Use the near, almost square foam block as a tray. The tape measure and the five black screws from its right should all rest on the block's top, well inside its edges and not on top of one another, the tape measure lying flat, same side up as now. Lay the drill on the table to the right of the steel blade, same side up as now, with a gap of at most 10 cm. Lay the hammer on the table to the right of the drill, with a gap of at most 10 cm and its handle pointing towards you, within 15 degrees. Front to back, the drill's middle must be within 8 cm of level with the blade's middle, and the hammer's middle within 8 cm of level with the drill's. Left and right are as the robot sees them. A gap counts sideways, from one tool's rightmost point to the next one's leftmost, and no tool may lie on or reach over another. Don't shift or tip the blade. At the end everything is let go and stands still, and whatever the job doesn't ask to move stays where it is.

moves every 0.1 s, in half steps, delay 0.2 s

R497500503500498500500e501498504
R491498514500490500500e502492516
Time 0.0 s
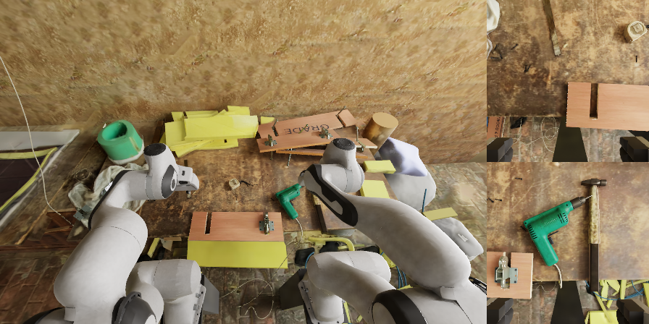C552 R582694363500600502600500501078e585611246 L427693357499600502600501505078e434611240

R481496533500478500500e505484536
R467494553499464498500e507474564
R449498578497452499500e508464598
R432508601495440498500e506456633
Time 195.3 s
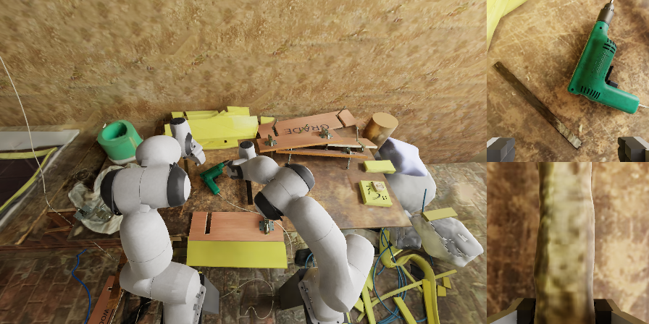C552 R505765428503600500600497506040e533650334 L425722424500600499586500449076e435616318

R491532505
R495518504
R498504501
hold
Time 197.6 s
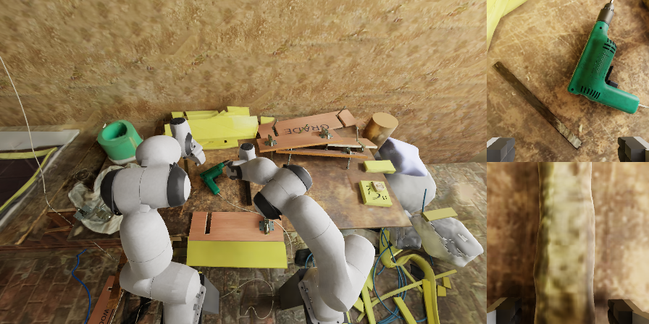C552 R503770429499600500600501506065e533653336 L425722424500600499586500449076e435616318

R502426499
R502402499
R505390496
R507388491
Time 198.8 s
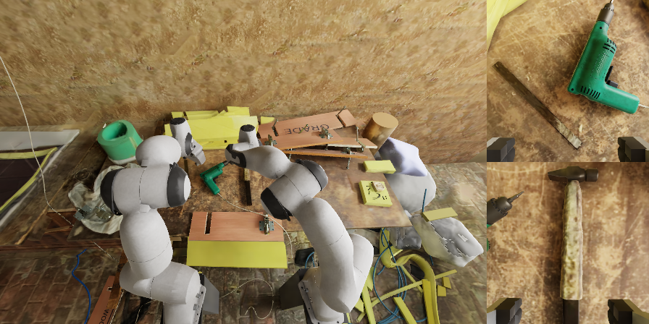C552 R502737430496600499600504507065e539637328 L425722424500600499586500449076e435616318

R512494491503502490500
R509490495503502490500
R507490495502502495500
R503490497
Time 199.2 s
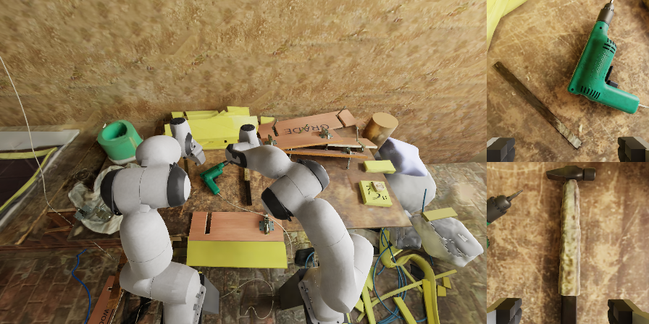C552 R503738430498600499600502507065e539636328 L425722424500600499586500449076e435616318

R503492497
R504496499
hold
hold
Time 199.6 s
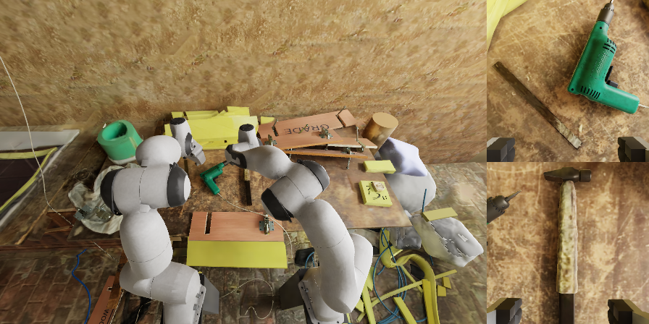C552 R504736429500600499600500506065e539635327 L425722424500600499586500449076e435616318

hold
hold
hold
hold
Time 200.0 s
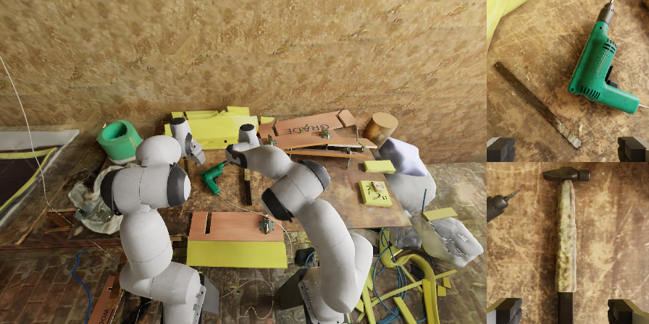C552 R504736429500600499600500506065e539635327 L425722424500600499586500449076e435616318

hold
hold
hold
hold
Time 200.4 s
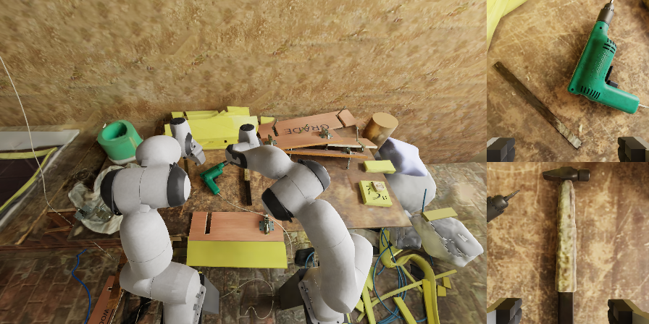C552 R504736429500600499600500506065e539635327 L425722424500600499586500449076e435616318

hold
hold
hold
hold
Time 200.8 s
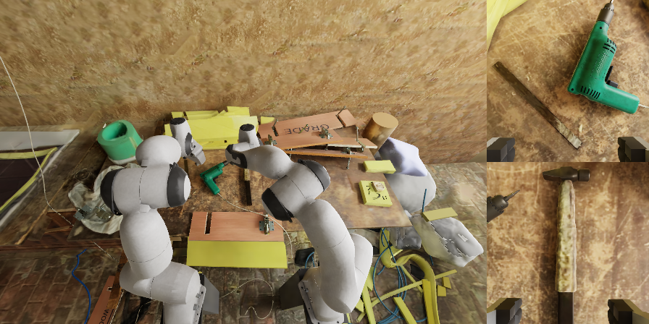C552 R504736429500600499600500506065e539635327 L425722424500600499586500449076e435616318

hold
hold
hold
hold
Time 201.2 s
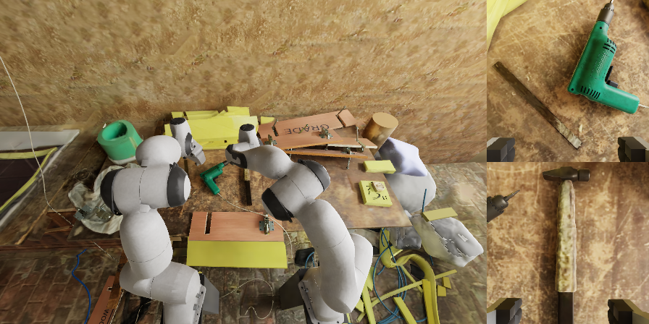C552 R504736429500600499600500506065e539635327 L425722424500600499586500449076e435616318

done
